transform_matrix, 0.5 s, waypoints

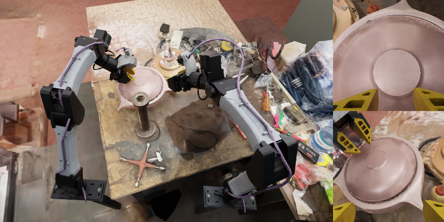R 391 -61 271, 51 70 -50, 72 -67 -21, 60. L 453 128 190, 7 -71 -71, -100 -7 -2, 32. Camera -112 -40 874, 50 1 -87, 5 -100 2
right matrix: 0.478 0.717 0.508 0.391 0.255 -0.666 0.701 -0.061 0.840 -0.206 -0.501 0.271; gripper: 0.060
left matrix: 0.034 -0.997 0.069 0.453 -0.705 -0.073 -0.706 0.128 0.709 -0.024 -0.705 0.190; gripper: 0.032

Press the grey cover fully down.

right matrix: 0.264 0.828 0.495 0.371 0.350 -0.561 0.750 -0.068 0.899 -0.025 -0.438 0.272; gripper: 0.062
left matrix: 0.058 -0.997 0.041 0.452 -0.700 -0.070 -0.711 0.129 0.712 0.012 -0.702 0.183
